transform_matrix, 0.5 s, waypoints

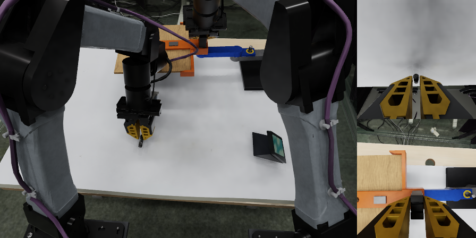R 497 -20 136, 45 2 -89, 6 -100 1, 20. L 239 123 31, -37 2 -93, -4 -100 0, 8. Camera -85 -3 556, 58 6 -81, 6 -100 -3
right matrix: 0.891 0.060 0.449 0.497 0.058 -0.998 0.018 -0.020 0.449 0.010 -0.893 0.136; gripper: 0.020
left matrix: 0.929 -0.042 -0.368 0.239 -0.038 -0.999 0.019 0.123 -0.368 -0.004 -0.930 0.031; gripper: 0.008

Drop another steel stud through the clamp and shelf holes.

right matrix: 0.891 0.060 0.449 0.498 0.058 -0.998 0.018 -0.019 0.449 0.010 -0.893 0.136; gripper: 0.005
left matrix: 0.974 -0.112 0.195 0.269 -0.101 -0.993 -0.065 0.121 0.201 0.043 -0.979 0.126; gripper: 0.000
